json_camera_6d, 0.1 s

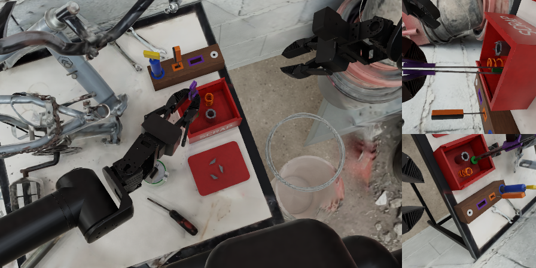R 203 -167 934, -64 8 77, 16 -96 23, 32. L -22 -82 903, 52 -71 48, -84 -52 14, 16. Camera 1041, 0 -23 -97
{"right": {"position": [0.203, -0.167, 0.934], "rotation": [-0.755, -0.272, -0.596, 0.162, -0.959, 0.233], "gripper": 0.032}, "left": {"position": [-0.022, -0.082, 0.903], "rotation": [-0.155, 0.476, 0.865, -0.842, -0.522, 0.136], "gripper": 0.016}}

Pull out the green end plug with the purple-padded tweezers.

{"right": {"position": [0.203, -0.167, 0.934], "rotation": [-0.755, -0.271, -0.598, 0.161, -0.959, 0.232], "gripper": 0.032}, "left": {"position": [-0.022, -0.076, 0.922], "rotation": [-0.153, 0.484, 0.862, -0.843, -0.519, 0.141], "gripper": 0.004}}
